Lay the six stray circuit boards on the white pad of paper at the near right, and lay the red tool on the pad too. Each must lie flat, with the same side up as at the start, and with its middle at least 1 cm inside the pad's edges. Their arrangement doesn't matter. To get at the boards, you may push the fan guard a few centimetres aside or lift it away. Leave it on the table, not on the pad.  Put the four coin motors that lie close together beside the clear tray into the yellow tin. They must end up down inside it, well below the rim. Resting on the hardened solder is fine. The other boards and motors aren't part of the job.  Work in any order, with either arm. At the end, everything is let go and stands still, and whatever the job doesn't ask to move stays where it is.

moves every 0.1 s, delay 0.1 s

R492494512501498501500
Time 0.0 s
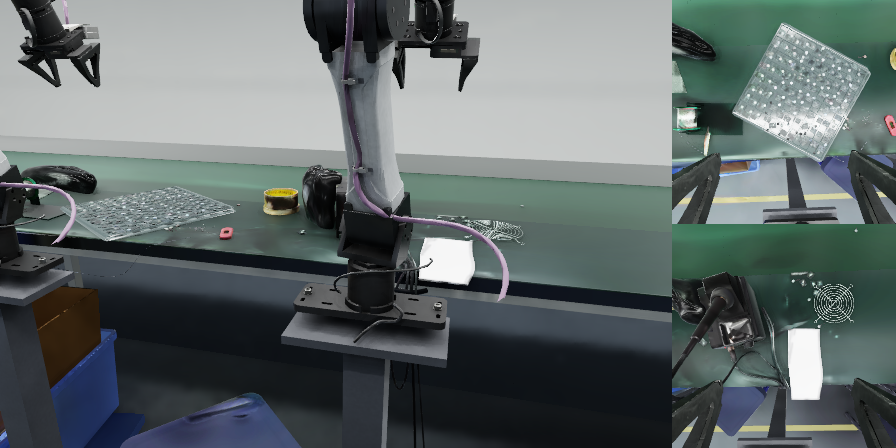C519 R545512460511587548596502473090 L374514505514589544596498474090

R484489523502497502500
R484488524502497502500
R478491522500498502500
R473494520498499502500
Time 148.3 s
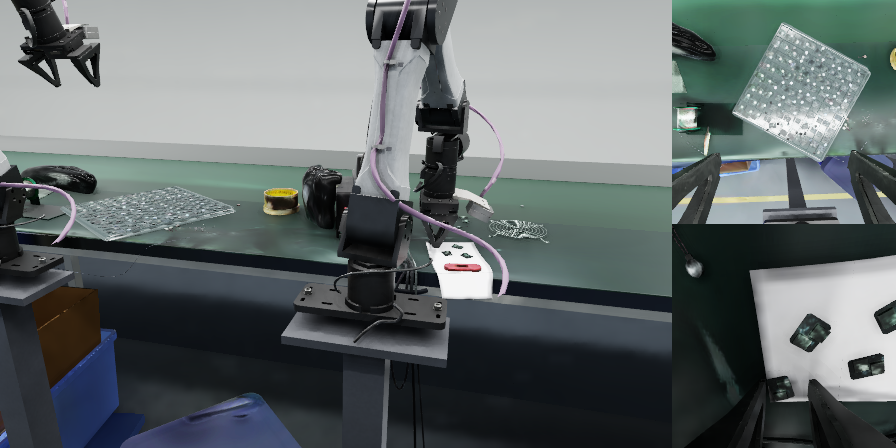C519 R553585468501600505485505401029 L374514505514589544596498474090

R498501493501499501495
R498501491500499501495
R498501492500499501495
R498501491
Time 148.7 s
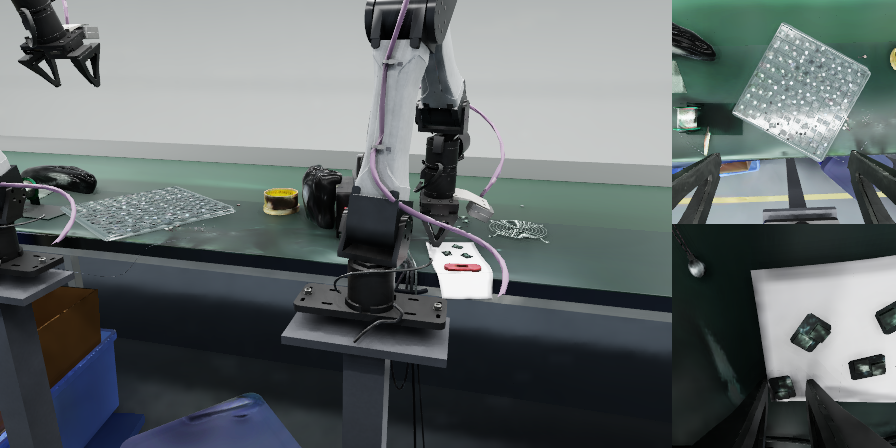C519 R553585468501600506485507401026 L374514505514589544596498474090

R498501491
R498501491
R498501491
R498501490
R498501490
R498501490
R498501490
R498501490
R498501493498499502500
R499501496497499502500
R500501499496498502500
R501500502495498502500
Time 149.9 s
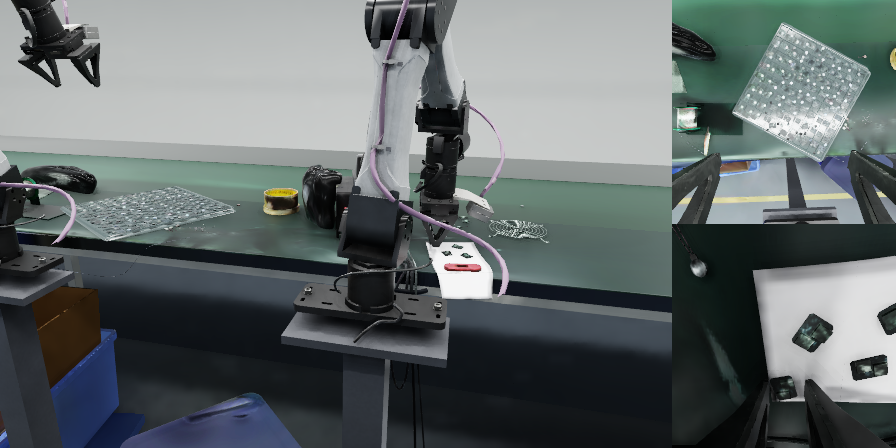C519 R553585468501600506485506401024 L374514505514589544596498474090

R501500500496499501500
hold
R502500500499499500495
R502500500500499500495
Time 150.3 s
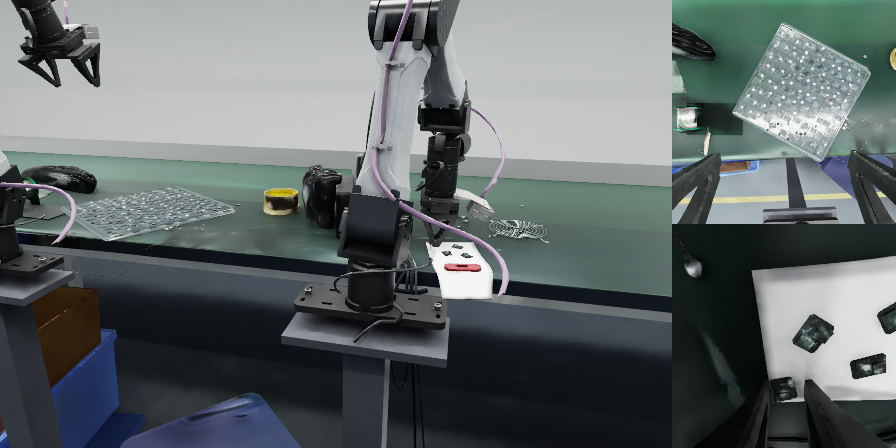C519 R553585468499600502485502401023 L374514505514589544596498474090

R501500499500499500490
R501500498500499499490
R501500497499499499492
R501500497499499499493
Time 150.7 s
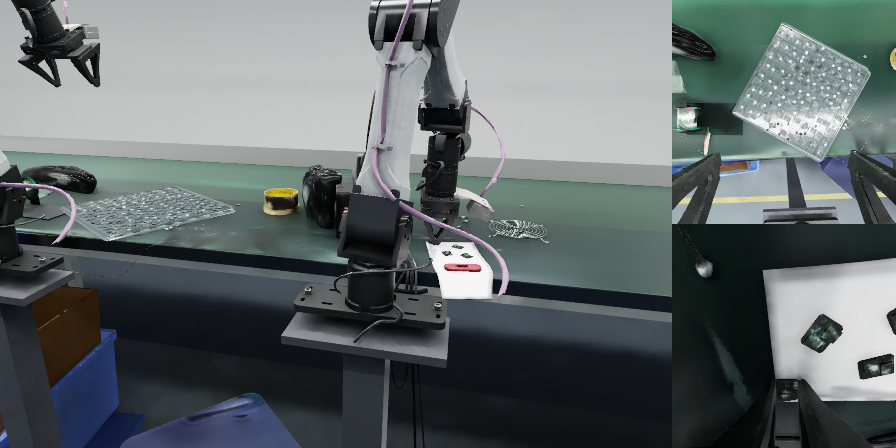C519 R554585469499600503486503401014 L374514505514589544596498474090

R501500497499499499495
R501500497499500499495
R501500497499500499505
R501500497
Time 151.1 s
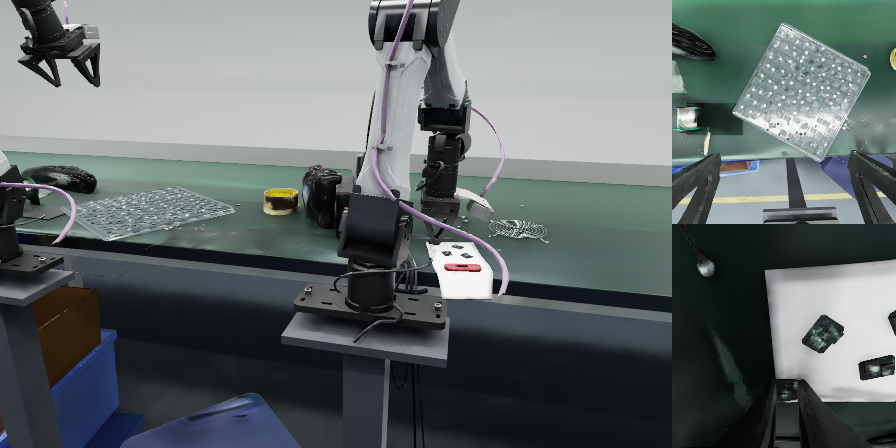C519 R554585469499600503486503401014 L374514505514589544596498474090

R501500497
R501500497
R501500497
R501500497
R501500497
R501500497
R501500497
R501498498
R501497500
R501496501
R501495503
R501495504
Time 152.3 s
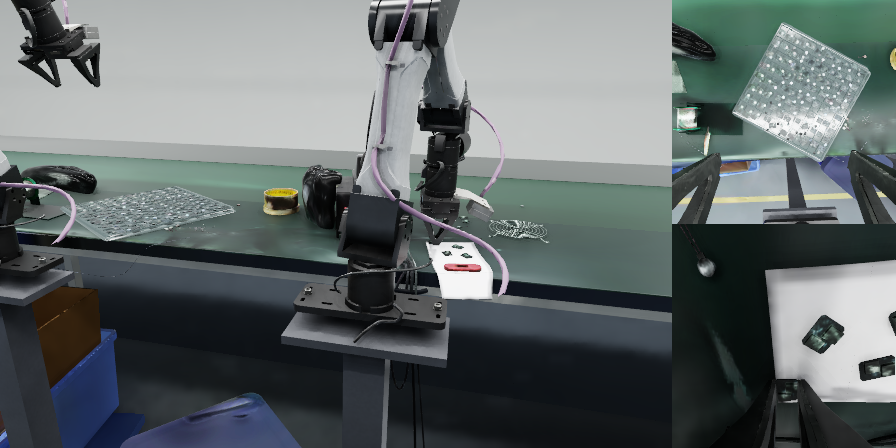C519 R554585469500600503487503401014 L374514505514589544596498474090

R501494505
R500495505
R499495506
R499495507
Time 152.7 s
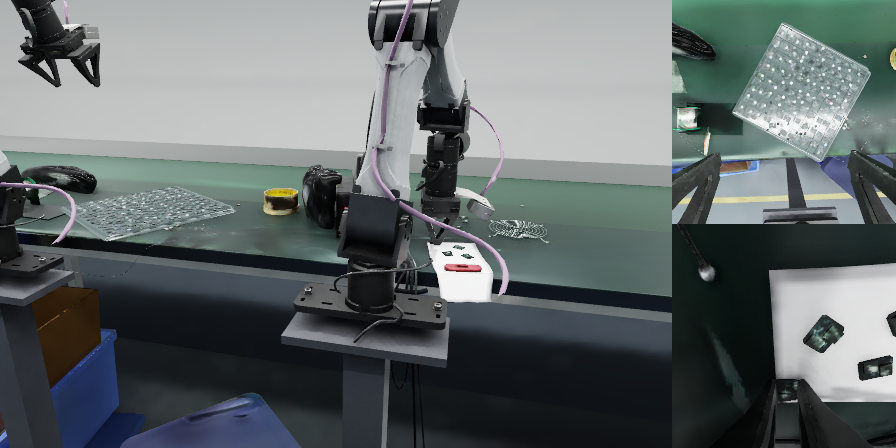C519 R554585469501600502487502401014 L374514505514589544596498474090

R498495507
R498495507
R498495507
R498496507
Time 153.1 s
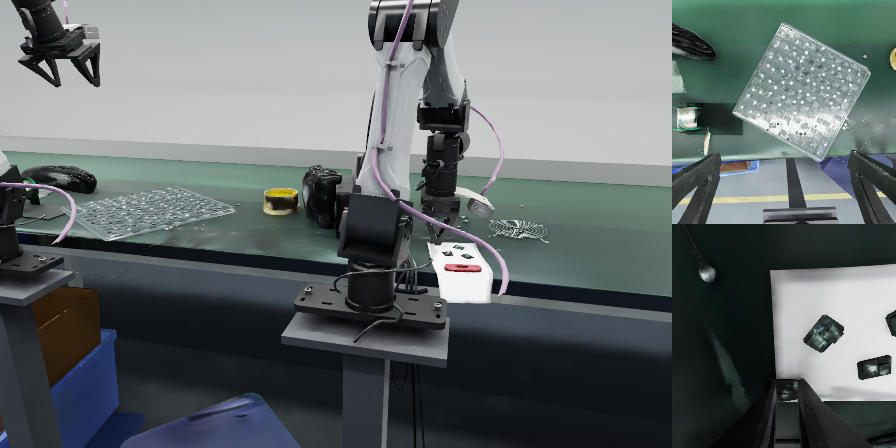C519 R554584469501600501487501401014 L374514505514589544596498474090

R498497506
R498499504
R498500503
R498500503
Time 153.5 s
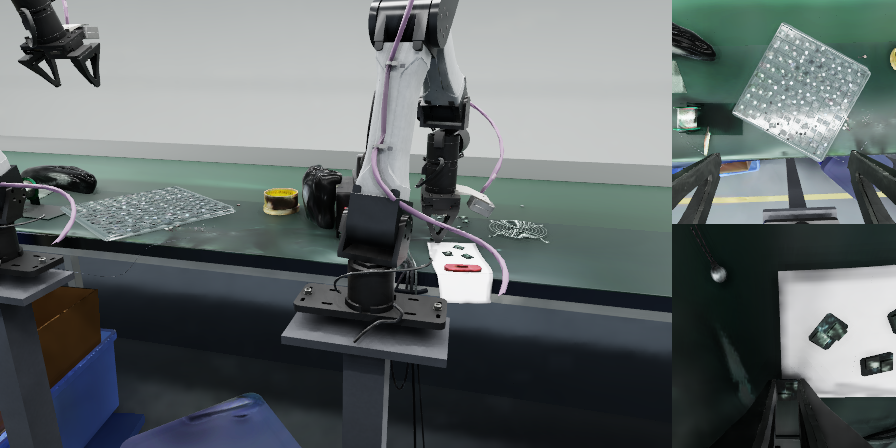C519 R554584470501600501487501401014 L374514505514589544596498474090

R498500503
R498500503
R499500502
R500500502
